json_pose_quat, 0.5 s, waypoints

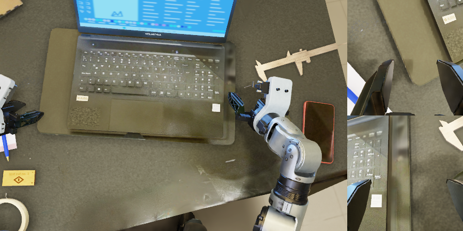R 384 -214 73, 68 21 -71, -5 -94 -33, 81. L 343 261 69, 42 -47 -77, -44 -85 28, 48. Camera 150 3 857, 24 -6 -97, 2 -100 7
{"right": {"position": [0.384, -0.214, 0.073], "rotation": [0.149, -0.920, 0.083, -0.354], "gripper": 0.081}, "left": {"position": [0.343, 0.261, 0.069], "rotation": [0.205, 0.925, -0.178, 0.266], "gripper": 0.048}}

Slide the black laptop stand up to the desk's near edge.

{"right": {"position": [0.390, -0.195, 0.076], "rotation": [0.164, -0.907, 0.143, -0.360], "gripper": 0.082}, "left": {"position": [0.371, 0.252, 0.073], "rotation": [0.211, 0.925, -0.071, 0.307]}}
